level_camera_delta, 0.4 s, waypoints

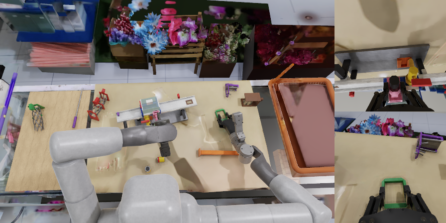R 291 1092 454, -22 38 90, 97 -2 24, 36. L -47 992 376, -12 89 45, -97 -1 -23, 22. Camera 1125, -1 92 40, 100 1 0

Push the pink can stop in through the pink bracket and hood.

R500500500500500500501 L499501504500500500478
